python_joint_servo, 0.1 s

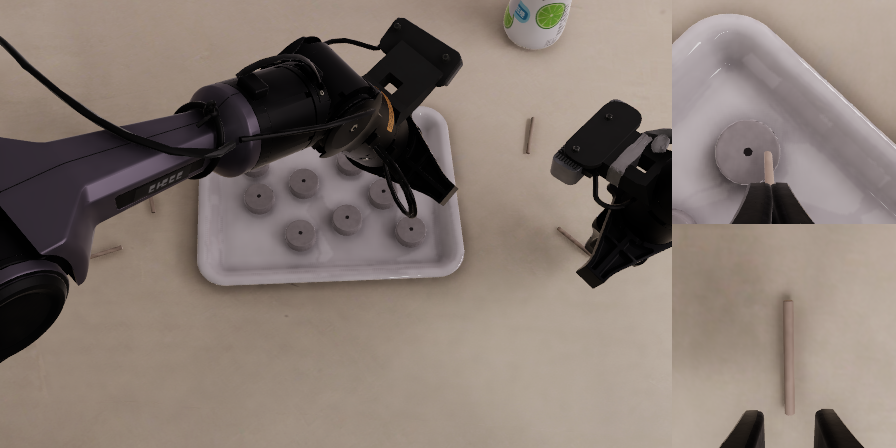R joints 4 107 -51 12 37 -54, 309 -261 41, 9 13 -99, 73 -68 -2, 16. L joints -47 125 -92 3 34 -4, 382 -62 67, 34 -33 -88, -68 -73 0, 2. Camera 6 -1 696, 42 -1 -91, 4 -100 3
right.servo_j([0.063, 1.866, -0.883, 0.201, 0.645, -0.948])
right.gripper.move(0.016)
left.servo_j([-0.819, 2.180, -1.608, 0.060, 0.589, -0.061])
left.gripper.move(0.002)

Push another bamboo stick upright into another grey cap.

right.servo_j([0.062, 1.870, -0.873, 0.201, 0.635, -0.947])
right.gripper.move(0.017)
left.gripper.move(0.000)
